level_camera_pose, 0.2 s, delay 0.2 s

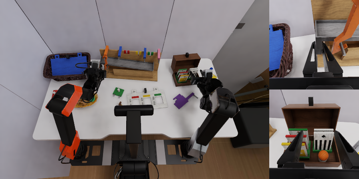R 391 732 552, -13 14 98, 99 2 13, 63. L -221 729 595, 5 25 97, 99 11 -8, 12. Camera 855, 0 87 50, 100 0 0
R598683388487514598599502513063 L445682399505525597599511492012

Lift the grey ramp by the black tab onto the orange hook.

R597683387488514598599502512079 L445682399505525597599511492028
